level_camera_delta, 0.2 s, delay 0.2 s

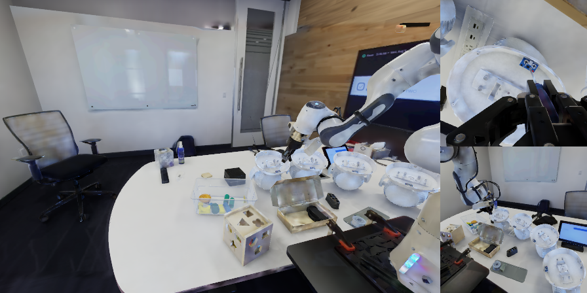R 363 391 880, -9 91 40, -71 22 -67, 14. Camera 655, 1 35 94, 100 -3 0

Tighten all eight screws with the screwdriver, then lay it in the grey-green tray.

R501500497499498501486
